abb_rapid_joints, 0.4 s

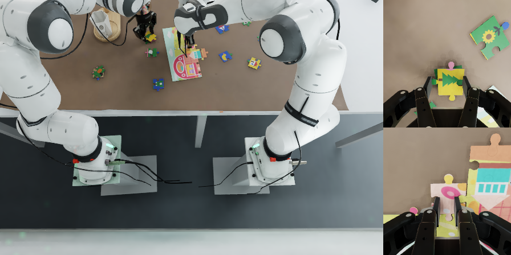R joints 24 24 13 -108 -6 130 120, 507 -28 14, 0 0 -100, -98 -19 0, 22. L joints -12 17 -15 -116 7 133 -82, 551 176 21, 0 0 -100, 81 -59 0, 57. Camera -250 -27 913, 33 -1 -94, 0 -100 1
T_ROB_R: MoveAbsJ [23.9,23.7,12.9,-107.5,-6.1,130.4,119.8], vmax, fine, tool0;
T_ROB_R: g_MoveTo 21.7;
T_ROB_L: MoveAbsJ [-12.3,16.7,-15.2,-115.8,7.0,132.6,-82.2], vmax, fine, tool0;
T_ROB_L: g_MoveTo 57.1;

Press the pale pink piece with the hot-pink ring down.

T_ROB_R: MoveAbsJ [23.8,24.2,12.8,-107.9,-6.1,130.8,119.7], vmax, fine, tool0;
T_ROB_R: g_MoveTo 21.6;
T_ROB_L: MoveAbsJ [-12.0,14.6,-15.5,-116.7,6.2,131.2,-81.6], vmax, fine, tool0;
T_ROB_L: g_MoveTo 48.3;
